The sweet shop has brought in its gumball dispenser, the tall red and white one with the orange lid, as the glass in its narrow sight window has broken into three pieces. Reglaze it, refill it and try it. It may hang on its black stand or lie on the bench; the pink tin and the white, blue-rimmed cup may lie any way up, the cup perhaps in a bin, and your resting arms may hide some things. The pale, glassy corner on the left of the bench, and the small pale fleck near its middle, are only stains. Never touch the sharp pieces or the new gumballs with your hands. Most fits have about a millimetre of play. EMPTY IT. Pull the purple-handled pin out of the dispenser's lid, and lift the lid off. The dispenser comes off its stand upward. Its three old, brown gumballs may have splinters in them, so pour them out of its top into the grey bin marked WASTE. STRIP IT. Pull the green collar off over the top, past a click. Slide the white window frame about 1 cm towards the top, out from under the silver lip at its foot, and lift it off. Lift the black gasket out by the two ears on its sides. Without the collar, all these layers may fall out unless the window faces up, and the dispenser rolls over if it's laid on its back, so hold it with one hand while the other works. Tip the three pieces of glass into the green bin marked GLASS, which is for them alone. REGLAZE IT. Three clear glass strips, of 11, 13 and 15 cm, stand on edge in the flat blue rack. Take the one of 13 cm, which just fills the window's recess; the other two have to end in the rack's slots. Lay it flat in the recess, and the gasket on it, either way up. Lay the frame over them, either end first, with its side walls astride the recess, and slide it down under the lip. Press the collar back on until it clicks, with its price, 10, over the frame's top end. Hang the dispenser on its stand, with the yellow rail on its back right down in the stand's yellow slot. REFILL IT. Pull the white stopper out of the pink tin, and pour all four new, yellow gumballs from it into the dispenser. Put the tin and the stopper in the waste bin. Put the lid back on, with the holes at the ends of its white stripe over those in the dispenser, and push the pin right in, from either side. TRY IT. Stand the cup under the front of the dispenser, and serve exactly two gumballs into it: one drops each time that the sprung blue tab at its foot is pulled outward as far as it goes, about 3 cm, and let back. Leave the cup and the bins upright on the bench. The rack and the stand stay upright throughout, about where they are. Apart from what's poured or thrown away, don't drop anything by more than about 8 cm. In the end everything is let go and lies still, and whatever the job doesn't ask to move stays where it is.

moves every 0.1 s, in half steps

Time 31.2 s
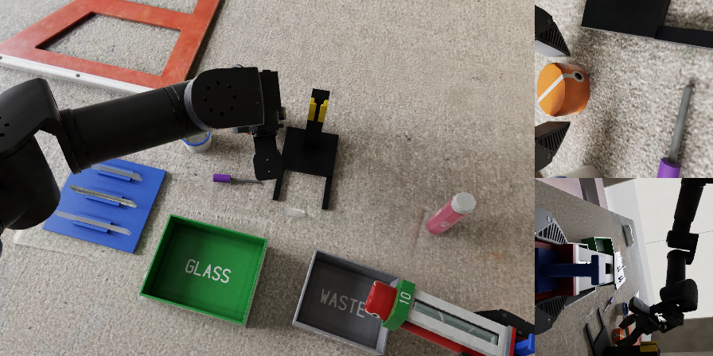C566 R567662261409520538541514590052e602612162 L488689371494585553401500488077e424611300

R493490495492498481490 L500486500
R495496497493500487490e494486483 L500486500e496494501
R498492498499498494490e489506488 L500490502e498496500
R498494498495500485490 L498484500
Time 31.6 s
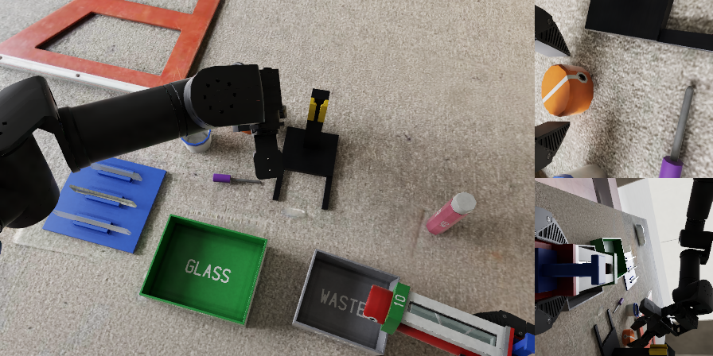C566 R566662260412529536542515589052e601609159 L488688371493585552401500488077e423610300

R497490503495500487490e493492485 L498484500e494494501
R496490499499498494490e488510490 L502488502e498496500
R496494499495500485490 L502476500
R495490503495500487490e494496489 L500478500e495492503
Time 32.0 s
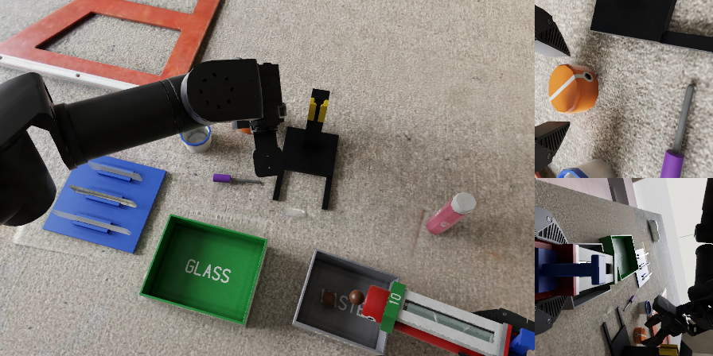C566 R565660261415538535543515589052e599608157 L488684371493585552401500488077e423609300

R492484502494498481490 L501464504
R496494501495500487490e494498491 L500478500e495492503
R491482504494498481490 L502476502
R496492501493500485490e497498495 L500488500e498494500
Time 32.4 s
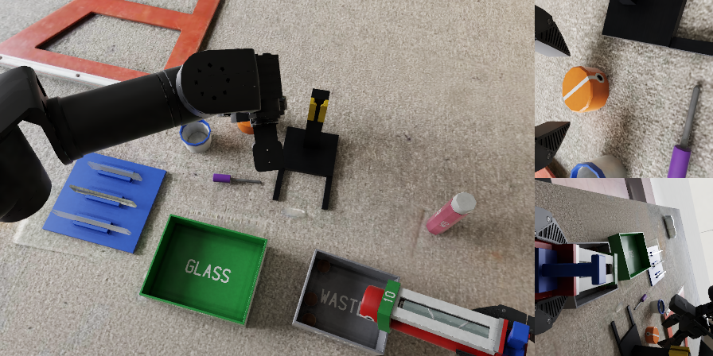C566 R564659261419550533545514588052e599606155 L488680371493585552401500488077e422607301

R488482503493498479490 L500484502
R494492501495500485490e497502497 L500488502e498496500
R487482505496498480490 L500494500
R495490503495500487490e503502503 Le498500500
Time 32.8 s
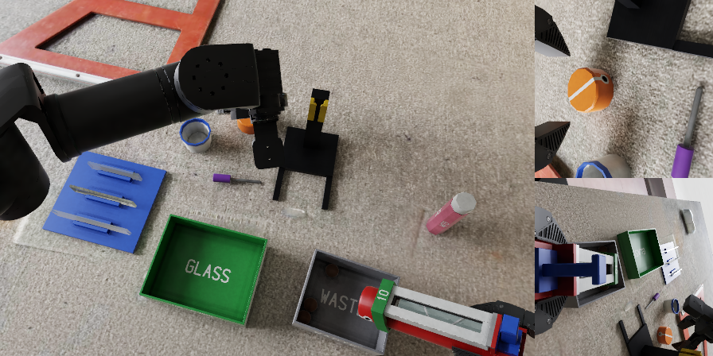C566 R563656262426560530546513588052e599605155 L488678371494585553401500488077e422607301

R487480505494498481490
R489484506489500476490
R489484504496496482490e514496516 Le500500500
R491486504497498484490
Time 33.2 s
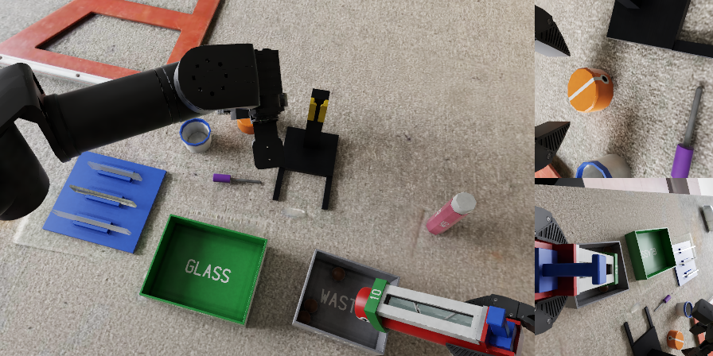C566 R561654262434570526547512587052e602604158 L488678371494585553401500488077e422607301

R495490505495502485490
R491486506497498486490
R495492503498498490490
R498494502e504504509 Le500500500
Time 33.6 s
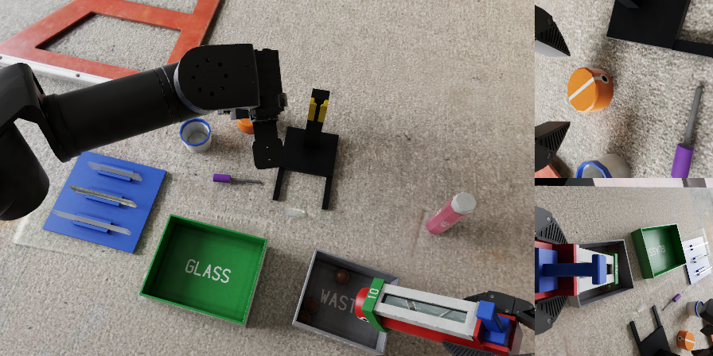C566 R559652263439576524548511587052e605602161 L488678371494585553401500488077e422607301

R498496502499500496490
R499496504499502494490
R497496503499500494490
R498496502
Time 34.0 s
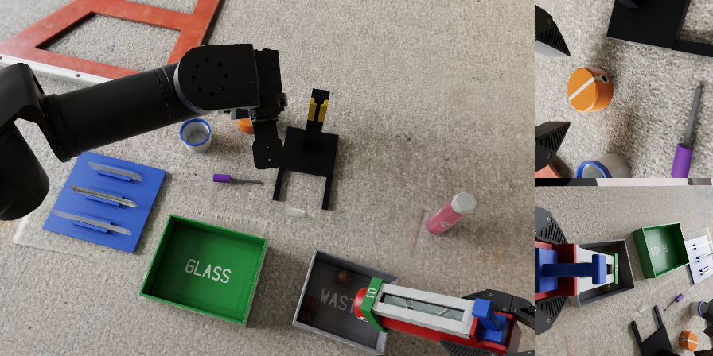C566 R558651263442578523548511587052e606602163 L488678371494585553401500488077e421607301

hold
hold
hold
R500498502503500505490 L494496493495496495500
R498498502508500510490 L489492486488494492500
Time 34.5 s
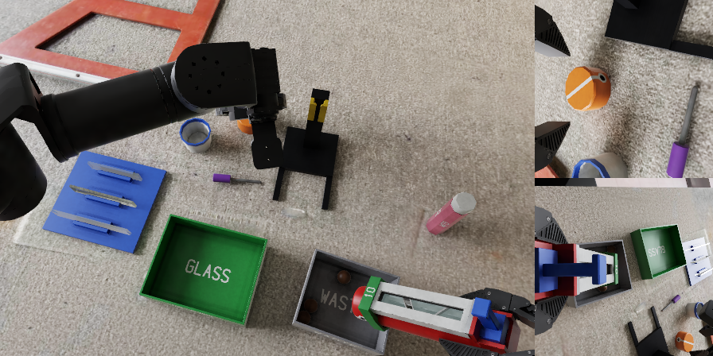C566 R558651264440576524547510588052e604603162 L487678370494587550401501486077e420606301

R498500500515500521490 L478482476476488485500
R494500499520500528490 L472476467469484478500
R492500500526500537490 L459466460459478472500
R490498500530500545490 L454464447450474468500
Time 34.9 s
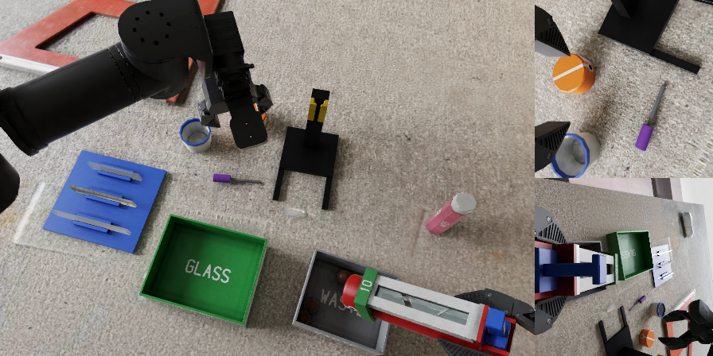C566 R556649264425556534544504590052e596610155 L481673360505597524405512472077e411605299

R482498512526502544490 L448460448447470464500
R469496525522502538490 L445460444445470463500
R436502546513502524490 L443460443445470461505
R413512564503502514490 L443462443445468463505
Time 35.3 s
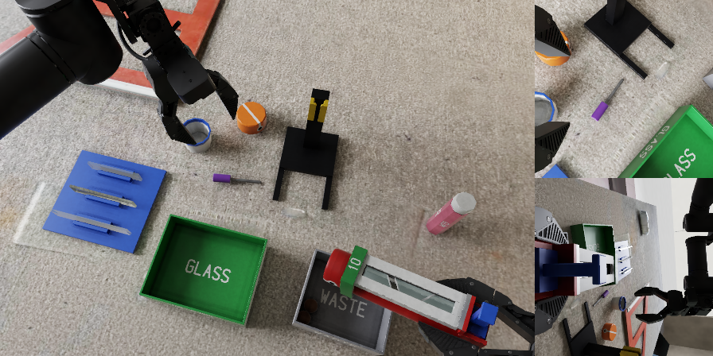C566 R547650272416534542546503589052e592620156 L471665347531594487419520445079e399606295

R397514561499498506490e516540558 L444464440443468463505
R394518560499498504490e509546561 L448466440443470463500
R392516560501498506490 L468478435443470465500
R392518560501498506490 L491490428446472467500
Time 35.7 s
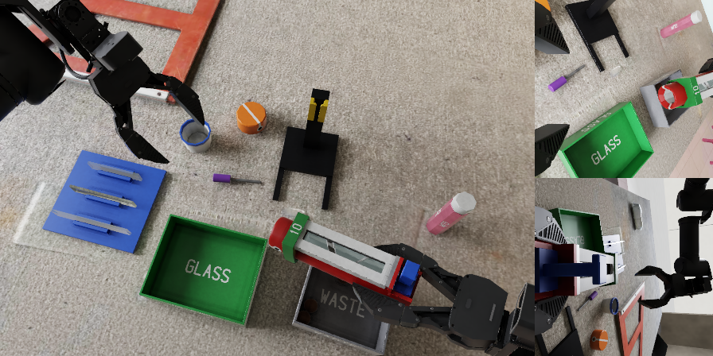C566 R527654285415531543547505588052e594628169 L463658334560570462438512422082e387610287

R392518558 L518504422453476469500
R392518560501500504490 L531510424457480472500
R405512555e455568569 L535512433465484479500
R416510549501498506490e449560560 L529512447472486484500
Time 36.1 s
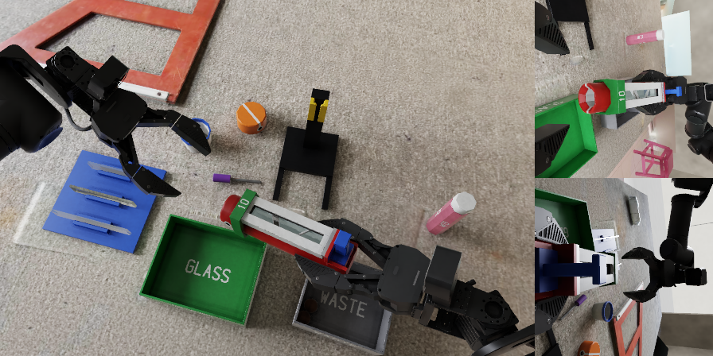C566 R508659296415530543547506588052e589639182 L470659320577545456451498413082e380614279

R440504535501500506490 L521506463481492488500
R458502525 L515508472486496493500
R478500513 L508502488493498495500
R491498504 L501502494
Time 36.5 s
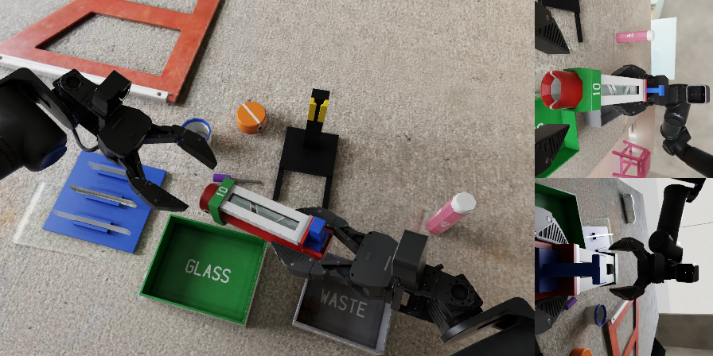C566 R501660300414529543547507588052e585644188 L472659316581538455454493412082e379616277

hold
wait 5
L513506495
L526510488
L535516480
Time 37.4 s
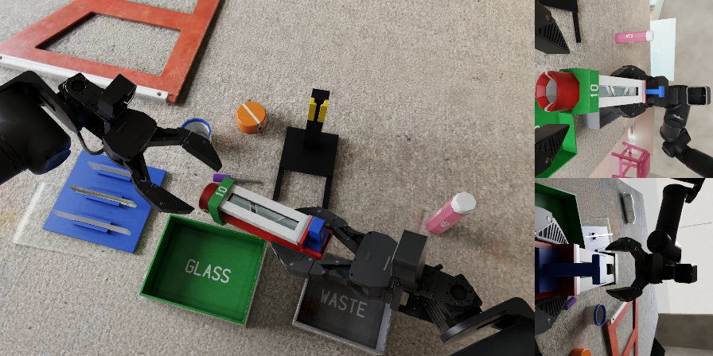C566 R501660300414528543547507588052e585645188 L475660315581537455454494411082e379617277

L538518476
L532516479
L527514482
L514510491498500500465
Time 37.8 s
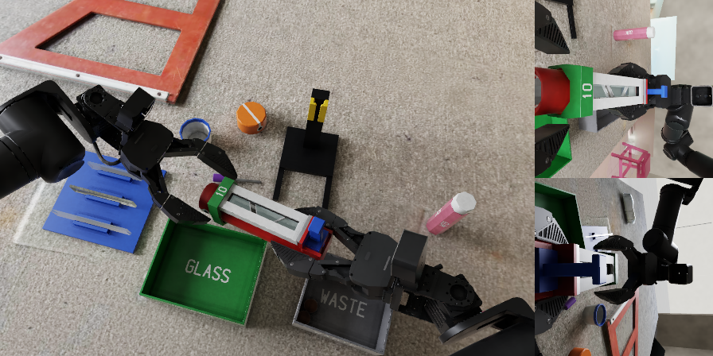C566 R501660300414528543547507588052e585645188 L481663311581537455454494412080e380618277

L507504494498500500465
L502502498500500500471
L502502500500500500486
L502502500500500500486
L500500500500500500486
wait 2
L493502504
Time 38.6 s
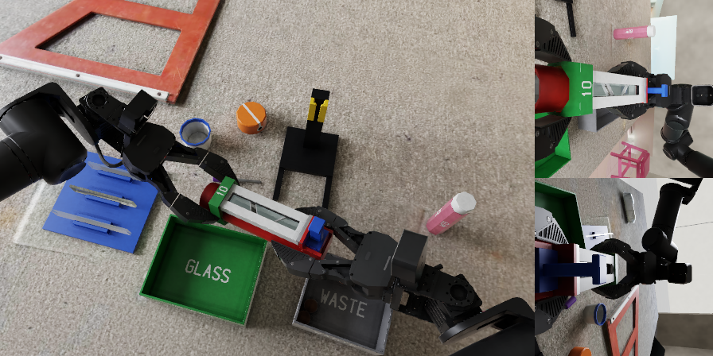C566 R501660300415528543547507588052e585645188 L481663311581537455454493412062e381619277

L485504507
L469506517
L456510526
L447510532
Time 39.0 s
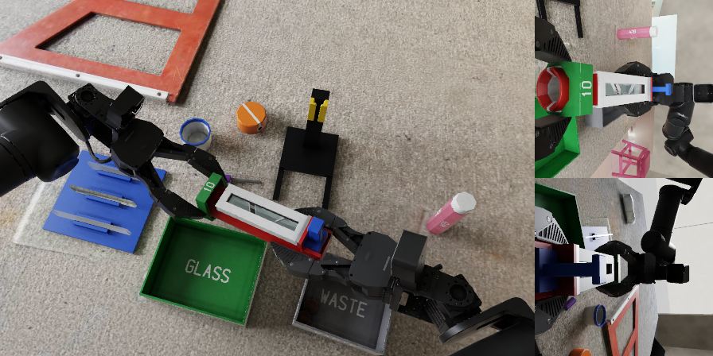C566 R501660300414528543547507588052e585645188 L474664314581537454453493412062e381619277

L446510532
L452510535508500507490
L461512537513504514490
L463508545525508523490
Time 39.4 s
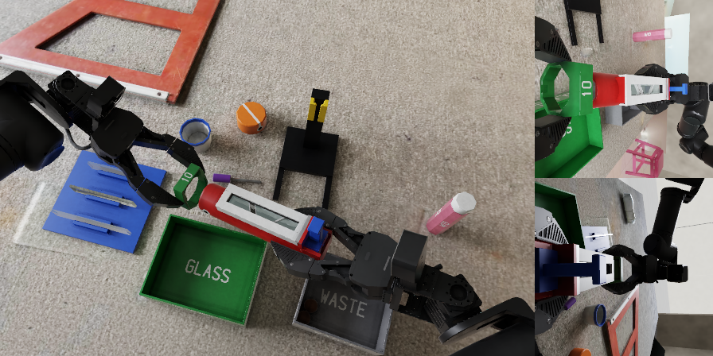C566 R501660300414528543547507588052e585645188 L465668320577546455452496413062e381617278

L460510554533510532490
L448512564541514540490
L442516572547518547490
L439514579549518549490
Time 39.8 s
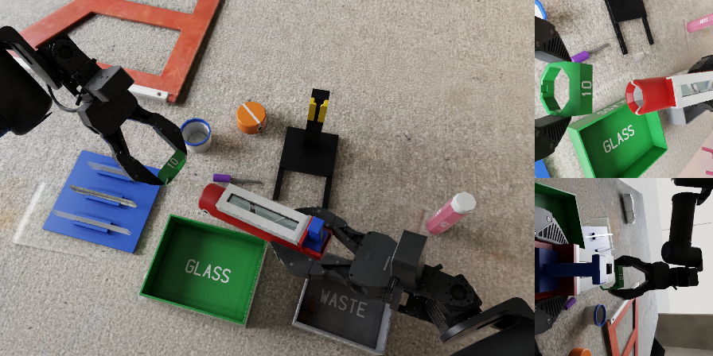C566 R501660300414528543547507588052e585645188 L452672333552579468442505419062e382611283

L441512578549518549490
L443514576549518549490
L443514576549518549490e504488507
L440514574549520549490e503494503
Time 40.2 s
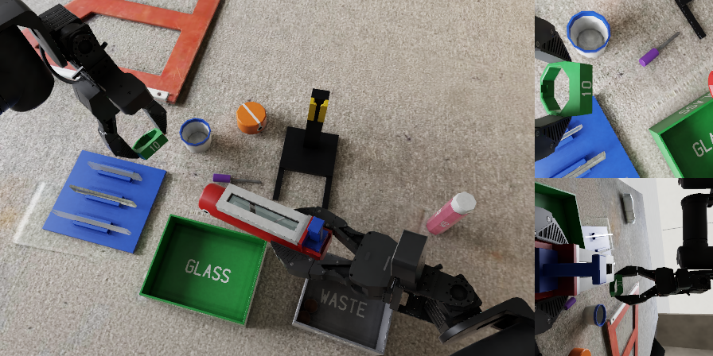C566 R501660300414528543547507588052e585645188 L438677349515599496429508430062e383606285

L446514573549520549490
L449514568547518545490
L451514560542516542490
L456514550535514538490
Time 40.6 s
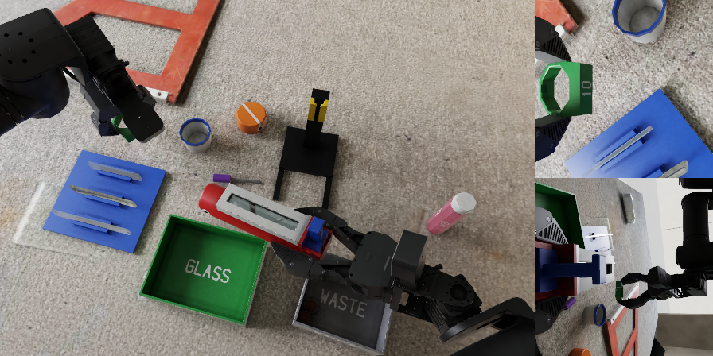C566 R501660300414528543547507588052e585645188 L426680364484594529419504442062e383606285

L464514542529512533490
L478536529519508521490
L492560512510504510490
L495558503503502505490
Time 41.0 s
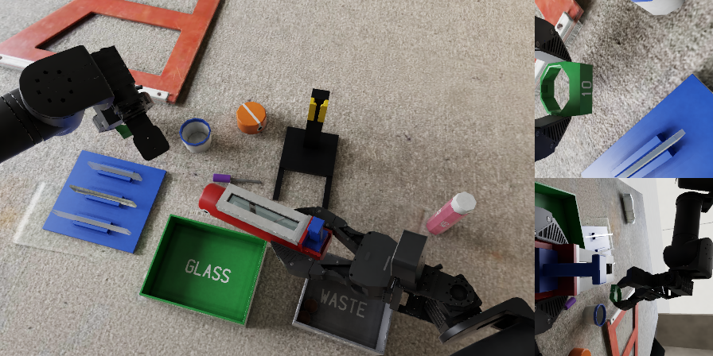C566 R501660300414528543547507588052e585645188 L422687369474587542416500446062e384609285

L497544497
L500518500e505516497
L500506500e503512497
hold
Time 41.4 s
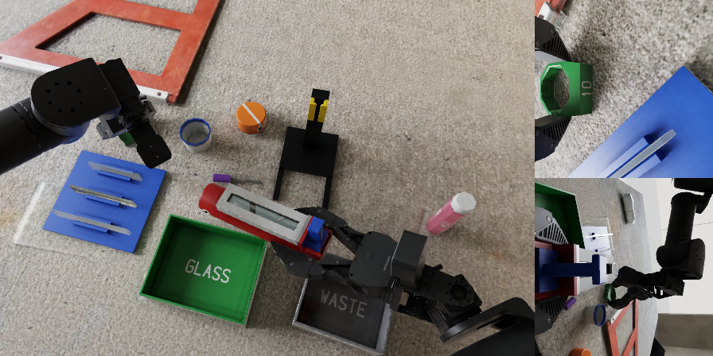C566 R501660300414528543547507588052e585645188 L422691369473587542416500446062e385612285

L501498504
hold
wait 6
L500500500500500500516
L500500500500500500516
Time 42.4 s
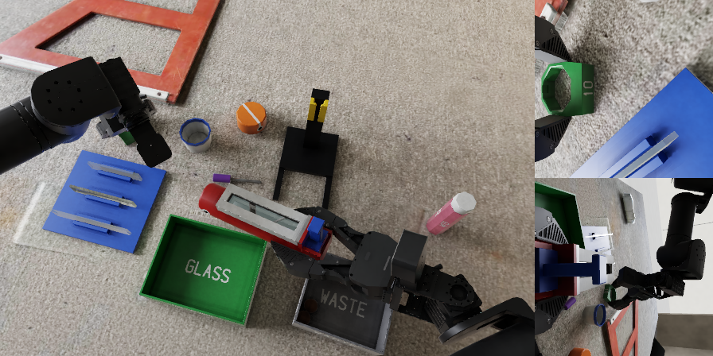C566 R501660300414528543547507588052e585645188 L422691369473587542416500446067e385612285

L500500500500500500514
L500500500500500500506
L500476500
L500452500
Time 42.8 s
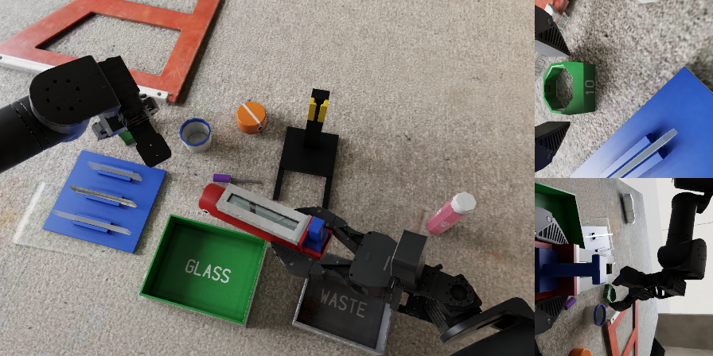C566 R501660300414528543547507588052e585645188 L422689369473587541416499446077e385611285

L521424485496496493500
L542414466489492488500
L569416448484488481495
L584426435480484476495
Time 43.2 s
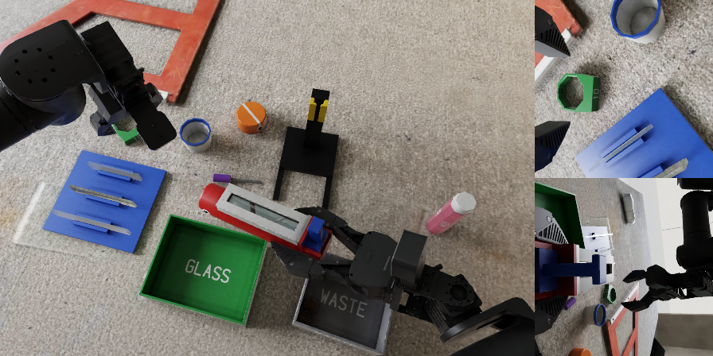C566 R501660300414528543547507588052e585645188 L431674360479593530420501440075e384607286

L593434429478484474492
L593434427476484474494
L591436427476484472493
L592440425476484472500
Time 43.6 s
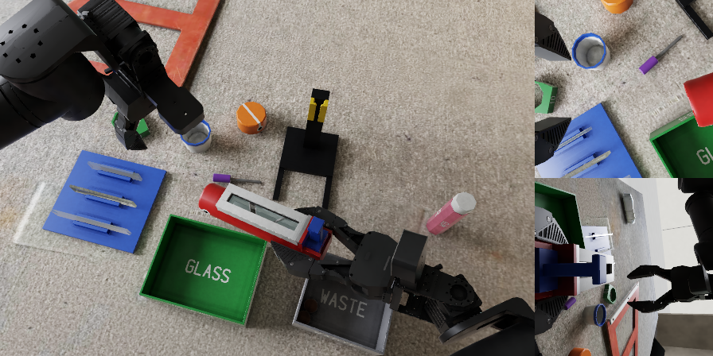C566 R501660300414528543547507588052e585645188 L450661344495599510429504430067e387607288

L594446423476484474500
L595450418476484472500
L597456416474482473500e515490513
L597460416472482473500e517490515
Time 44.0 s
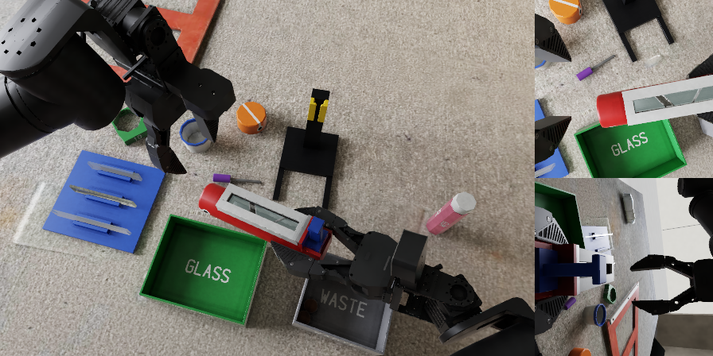C566 R501660300414528543547507588052e585645188 L470651327515598491440502420066e391608290

L595464418474484475500
L596468414474482473500
L587472420476484474500
L577476428477486476500e520514506
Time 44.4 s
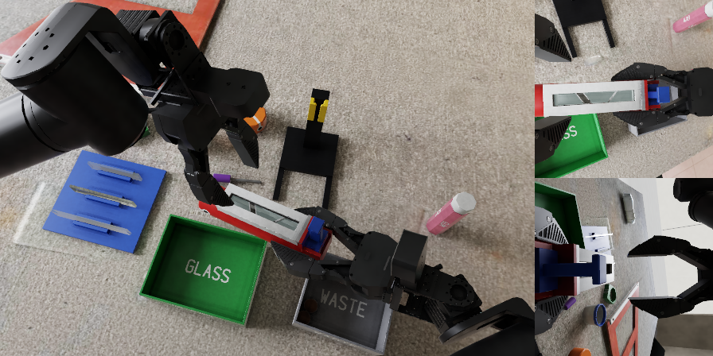C566 R501660300414528543547507588052e585645188 L489645310535591476450496413066e396611292

L555482449482490483500e511502506
L534486470492494490500
L519492486497498495500
L507500492
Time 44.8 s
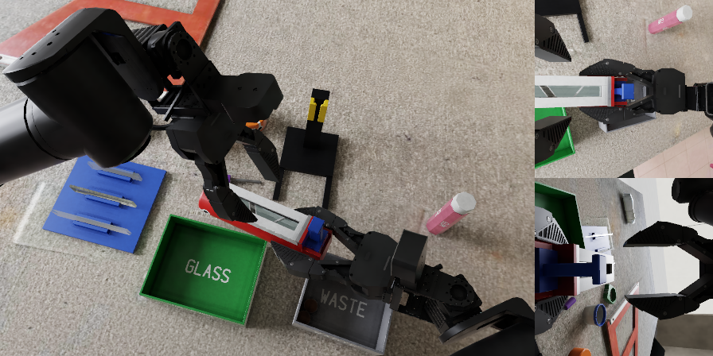C566 R501660300414528543547507588052e585645188 L495643305542587472453494412066e398612293

hold
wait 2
L499514496
L501526494
L500538492
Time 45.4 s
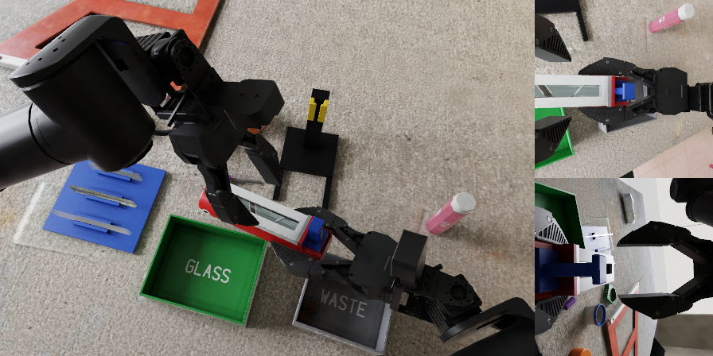C566 R501660300414528543547507588052e585645188 L496646304542586472453494412066e398613292

L500544492
L498538492498498502500
L499530494e491502496
L500516498500500500465e491494498
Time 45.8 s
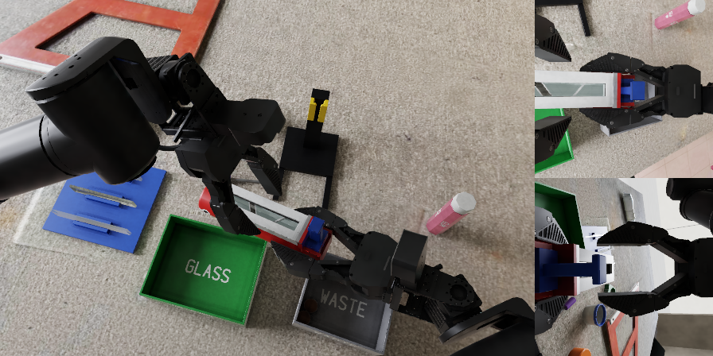C566 R501660300414528543547507588052e585645188 L496653303542586472454494411062e397616290

L498506500500500500465
L498500502500500500473
L498500500500500500487
L498500500500500500487
L498500500500500500487
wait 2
L491502504
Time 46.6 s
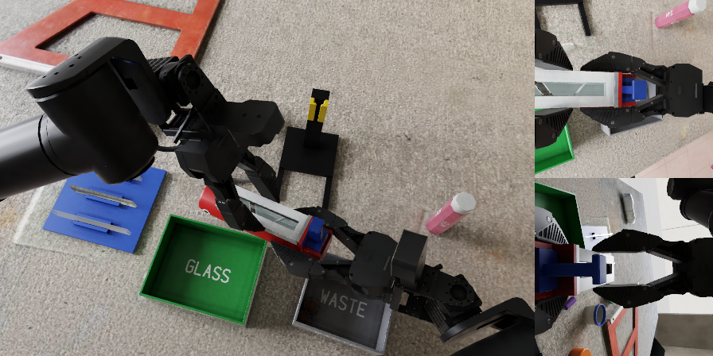C566 R501660300414528543547507588052e585645188 L496653303542586472454494412044e396615290

L483502508
L484488510
L488474509
L488454511
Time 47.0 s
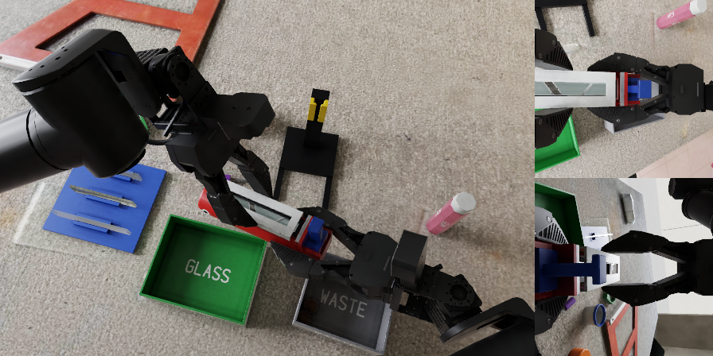C566 R501660300414528543547507588052e585645188 L493650304542586471454493412044e393613290

L484444512
L449454519504494501490
L417468522505490503490
L391478525503488503490
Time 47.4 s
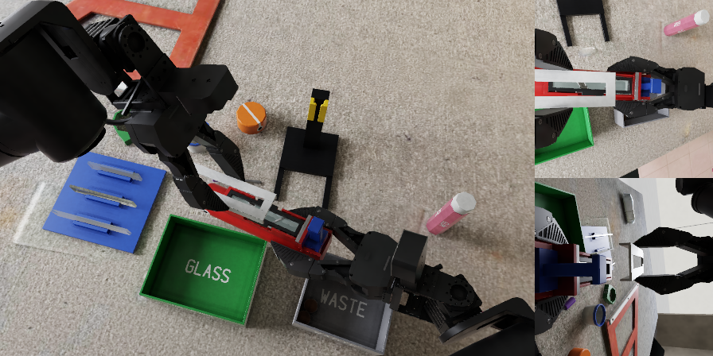C566 R501660300414528543547507588052e585645188 L480642308542587475458494410044e385607286

L383482525503488503490
L375498527503486503490e410454425
L374510525503486503490e417450418
L375530527503486505490
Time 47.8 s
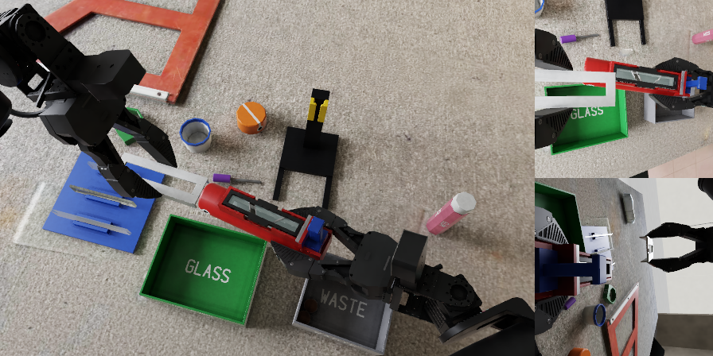C566 R501660300414528543547507588052e585645188 L455642313542589480466495406044e368598271

L381544526503486503490
L382554523501486504490
L380556524501486506490
L379560520501488504490
